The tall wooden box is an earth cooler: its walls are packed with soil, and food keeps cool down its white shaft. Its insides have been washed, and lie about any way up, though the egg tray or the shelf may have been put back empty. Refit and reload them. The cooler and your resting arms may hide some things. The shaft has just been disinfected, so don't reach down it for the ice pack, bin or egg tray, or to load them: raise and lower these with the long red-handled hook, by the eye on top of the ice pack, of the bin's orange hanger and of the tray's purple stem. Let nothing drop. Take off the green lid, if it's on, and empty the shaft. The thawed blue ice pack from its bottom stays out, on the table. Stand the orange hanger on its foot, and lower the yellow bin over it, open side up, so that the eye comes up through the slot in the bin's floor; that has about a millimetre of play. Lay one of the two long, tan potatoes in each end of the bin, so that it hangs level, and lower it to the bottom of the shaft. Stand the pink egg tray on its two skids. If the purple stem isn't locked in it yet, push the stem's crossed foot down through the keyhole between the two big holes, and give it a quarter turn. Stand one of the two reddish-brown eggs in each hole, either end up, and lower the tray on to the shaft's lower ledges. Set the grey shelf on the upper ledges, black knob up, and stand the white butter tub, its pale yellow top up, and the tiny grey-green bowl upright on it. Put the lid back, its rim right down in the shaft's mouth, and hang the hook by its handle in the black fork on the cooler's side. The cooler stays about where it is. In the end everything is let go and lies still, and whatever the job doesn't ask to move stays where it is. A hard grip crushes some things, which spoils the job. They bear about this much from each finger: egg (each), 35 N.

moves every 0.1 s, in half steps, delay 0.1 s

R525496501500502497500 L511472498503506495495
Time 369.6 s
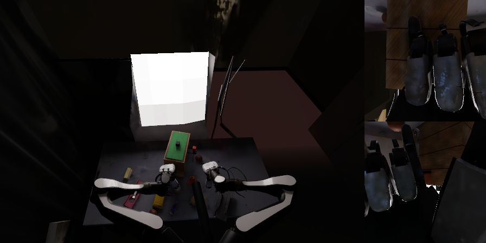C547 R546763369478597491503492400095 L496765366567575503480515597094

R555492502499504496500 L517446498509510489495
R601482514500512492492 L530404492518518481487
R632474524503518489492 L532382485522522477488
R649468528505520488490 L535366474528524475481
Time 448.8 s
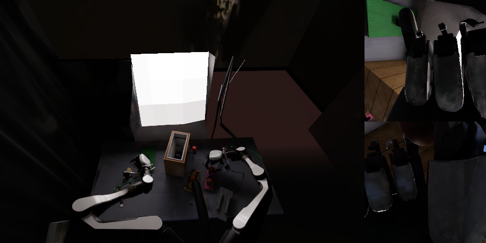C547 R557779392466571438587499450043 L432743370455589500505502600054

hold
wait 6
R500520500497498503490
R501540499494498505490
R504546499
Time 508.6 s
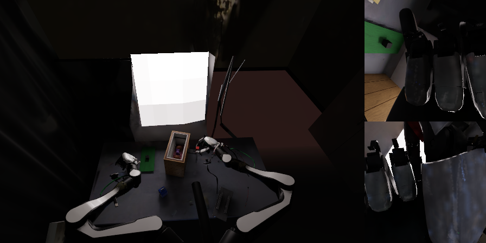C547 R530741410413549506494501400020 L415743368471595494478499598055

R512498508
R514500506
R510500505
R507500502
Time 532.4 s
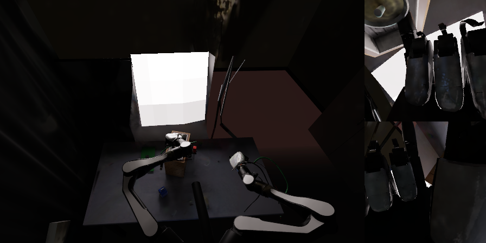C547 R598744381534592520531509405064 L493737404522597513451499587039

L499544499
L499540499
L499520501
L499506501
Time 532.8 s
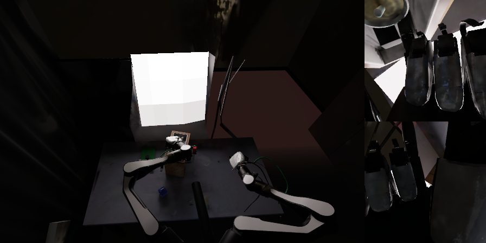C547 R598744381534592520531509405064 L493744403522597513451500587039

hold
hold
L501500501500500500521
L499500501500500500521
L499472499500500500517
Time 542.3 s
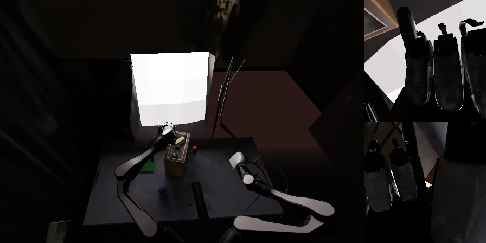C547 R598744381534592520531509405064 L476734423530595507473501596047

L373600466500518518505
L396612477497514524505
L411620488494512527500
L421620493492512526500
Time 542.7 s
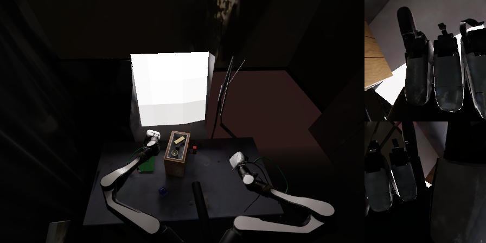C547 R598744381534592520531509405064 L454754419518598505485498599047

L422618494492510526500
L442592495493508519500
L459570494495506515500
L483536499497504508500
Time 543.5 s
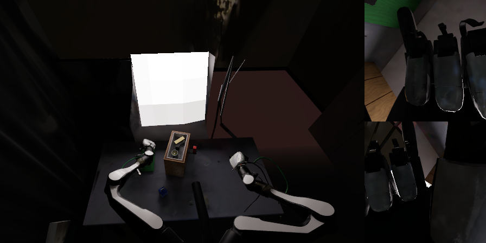C547 R598744381534592520531509405064 L439776418500600500492500600048

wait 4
L500522500
L499546501
L500556497
L503552497
L504530499
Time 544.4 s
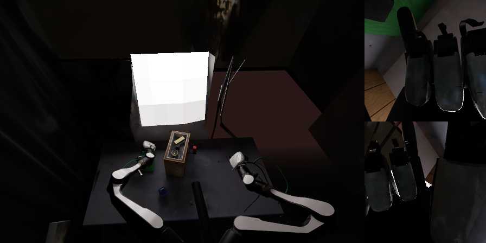C547 R598744381534592520531509405064 L439783419501600500492500600048

L501514499
L500504500500500500460
L497500500500500500460
L497500500500500500462
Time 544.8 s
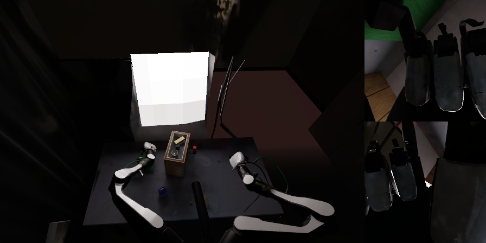C547 R598744381534592520531509405064 L439786419501600500493500600032

L499500499500500500478
L499500499500500500481
L500500500500500500481
L500500500500500500481
L501468501
L503436503503498500490
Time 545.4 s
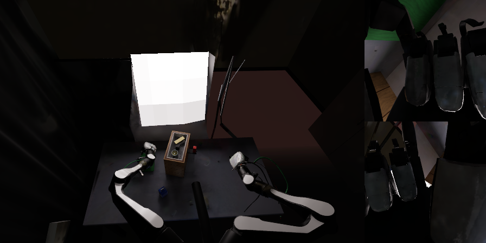C547 R598744381534592520531509405064 L439786418500600499493501600023

L515396514509496498490
L523372520510496496490
L533358516509498495490
L541352506506498495490
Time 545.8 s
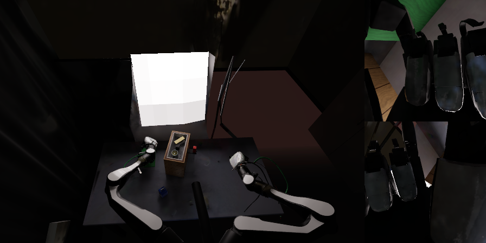C547 R598744381534592520531509405064 L443768420501600501493499600023

L550352493503504492490
L556356479500512492490
L582372472500520494490
L604386469500526497490
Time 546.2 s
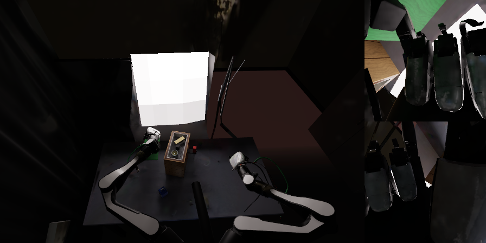C547 R598744381534592520531509405064 L453742418503600500499500600023

L632420470500526500490
L653440476501524501490
L660468477503522503490
L660482477504520504490
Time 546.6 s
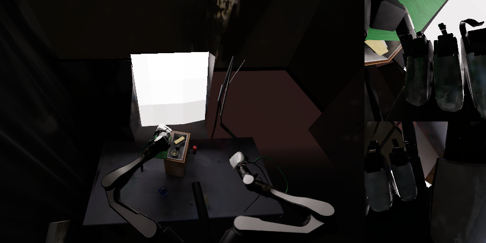C547 R598744381534592520531509405064 L474728412503600498511502599023

L619504495504514504490
L584516513503508503490
L543516515
L516508515
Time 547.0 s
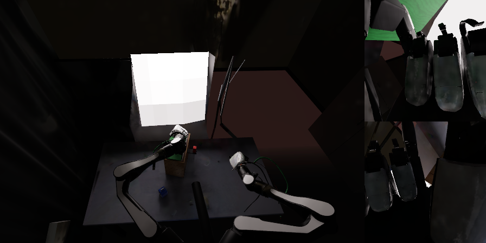C547 R598744381534592520531509405064 L495729411502600500519500598023

L507498510
L503496506
L501496501
L501496501
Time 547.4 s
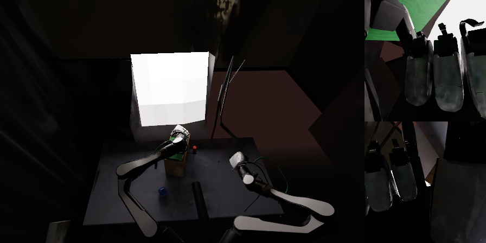C547 R598744381534592520531509405064 L496730413501600500518500598023

L500496503
L500496503
L501496501
L500496500
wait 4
L504504504
L509510510501502501490
L509512510
L510512508
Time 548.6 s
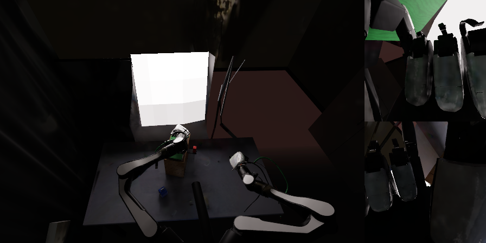C547 R598744381534592520531509405064 L496731414500600501518499598023

L505514503
L503518500
L500520497
L499518499
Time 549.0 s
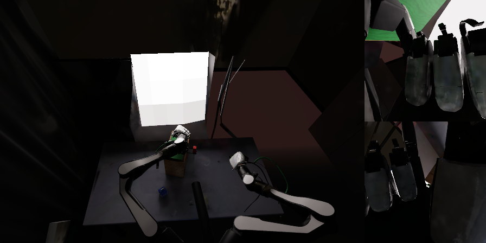C547 R598744381534592520531509405064 L497733414500600501518499598023

L500510500
L500506500
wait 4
L499504499499500501528
L500506497497500500528
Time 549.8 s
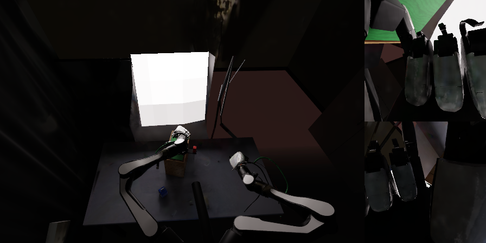C547 R598744381534592520531509405064 L497734415500600501519499598023

L499476499497500500520
L499446499500498500513
L470436479501490499512
L440444457501484499510
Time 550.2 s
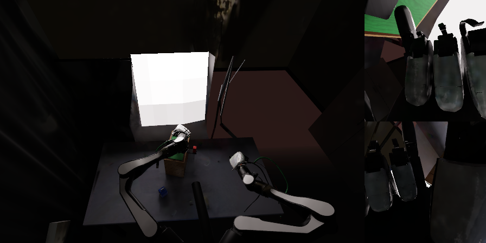C547 R598744381534592520531509405064 L497729414500600501519499598039

L402474432499474499512
L377494423497468500510
L366514416496466501512
L364528415496468501510
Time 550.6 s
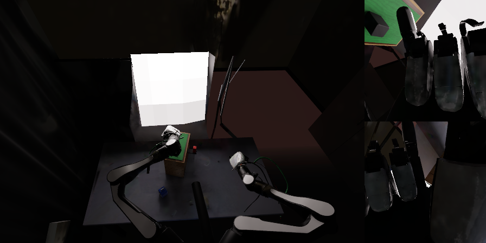C547 R598744381534592520531509405064 L481723403500600501503499600046

L370538412497468500510
L375544408497466500508
L380552406497468500507
L385554407497470500506
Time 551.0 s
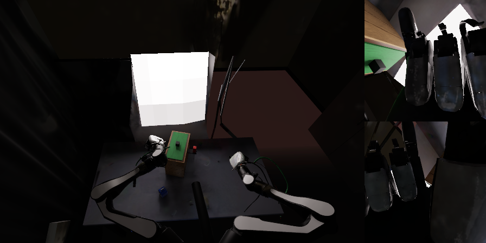C547 R598744381534592520531509405064 L458730388501600502483498598052

L387558410496472501505
L388558418496472501505
L410548433496478501505
L430534450497484503505
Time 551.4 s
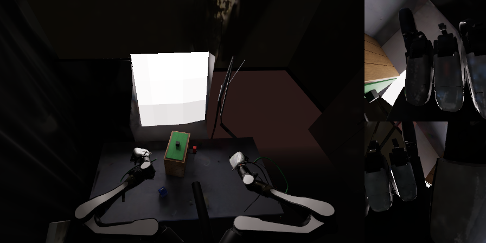C547 R598744381534592520531509405064 L439740374502600501465500594053

L463516471499492501500
L487506485
L497500494
hold
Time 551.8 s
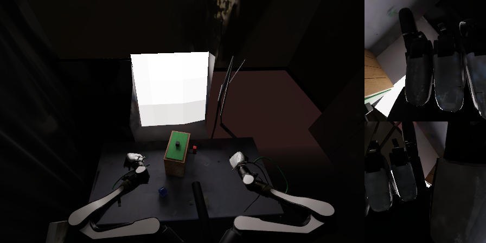C547 R598744381534592520531509405064 L433743369501600500460500592053

hold
hold
hold
hold
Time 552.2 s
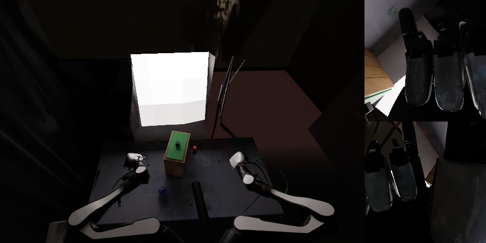C547 R598744381534592520531509405064 L433743369501600500460500592054

hold
hold
hold
hold
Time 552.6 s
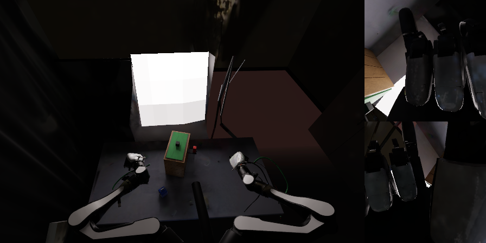C547 R598744381534592520531509405064 L433743369501600500460500592054

hold
hold
hold
hold
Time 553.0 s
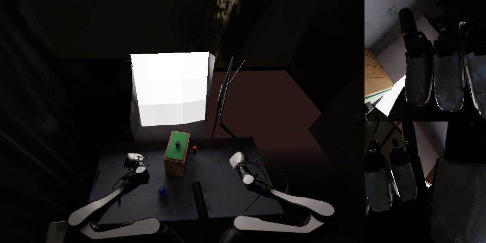C547 R598744381534592520531509405064 L433743369501600500460500592054

done
